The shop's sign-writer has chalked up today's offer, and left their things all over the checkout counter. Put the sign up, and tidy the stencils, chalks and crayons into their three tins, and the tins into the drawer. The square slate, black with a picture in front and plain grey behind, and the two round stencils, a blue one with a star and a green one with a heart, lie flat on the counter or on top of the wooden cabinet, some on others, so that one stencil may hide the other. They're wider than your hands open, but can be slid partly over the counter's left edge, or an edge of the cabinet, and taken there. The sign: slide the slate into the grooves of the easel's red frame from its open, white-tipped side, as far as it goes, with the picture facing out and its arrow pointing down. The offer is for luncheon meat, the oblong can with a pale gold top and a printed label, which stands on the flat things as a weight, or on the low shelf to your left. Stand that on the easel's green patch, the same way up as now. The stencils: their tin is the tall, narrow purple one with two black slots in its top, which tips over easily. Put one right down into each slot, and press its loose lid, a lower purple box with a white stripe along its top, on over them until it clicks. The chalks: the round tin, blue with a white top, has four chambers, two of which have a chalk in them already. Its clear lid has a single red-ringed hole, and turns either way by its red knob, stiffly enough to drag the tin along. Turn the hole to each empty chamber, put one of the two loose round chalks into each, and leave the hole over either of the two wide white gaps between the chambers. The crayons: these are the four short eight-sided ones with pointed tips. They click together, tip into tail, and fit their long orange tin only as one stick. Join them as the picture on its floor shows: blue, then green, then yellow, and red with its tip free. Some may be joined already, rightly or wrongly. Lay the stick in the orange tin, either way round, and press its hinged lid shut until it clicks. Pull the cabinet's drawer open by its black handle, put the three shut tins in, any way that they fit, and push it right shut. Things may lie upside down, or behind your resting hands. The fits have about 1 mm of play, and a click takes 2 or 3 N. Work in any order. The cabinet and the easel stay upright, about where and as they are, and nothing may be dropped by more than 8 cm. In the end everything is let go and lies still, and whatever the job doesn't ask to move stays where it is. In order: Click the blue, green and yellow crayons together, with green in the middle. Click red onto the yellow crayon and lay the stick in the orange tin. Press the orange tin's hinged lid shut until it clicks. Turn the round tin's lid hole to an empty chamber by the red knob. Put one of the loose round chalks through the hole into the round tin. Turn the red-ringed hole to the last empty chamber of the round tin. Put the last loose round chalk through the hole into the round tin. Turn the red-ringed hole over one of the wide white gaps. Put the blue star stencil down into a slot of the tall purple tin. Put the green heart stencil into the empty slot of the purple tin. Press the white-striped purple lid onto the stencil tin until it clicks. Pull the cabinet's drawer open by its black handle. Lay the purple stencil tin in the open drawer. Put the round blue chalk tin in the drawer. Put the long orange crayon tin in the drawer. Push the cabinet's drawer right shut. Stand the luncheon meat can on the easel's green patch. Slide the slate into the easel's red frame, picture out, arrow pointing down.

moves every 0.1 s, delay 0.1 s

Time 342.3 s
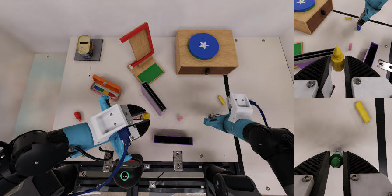C573 R570632272500593536600501496019 L501593266573558535543501410020

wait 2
R499503496498500499490
R499505494497500499490
R500507491496500500490
R501507491496500500490
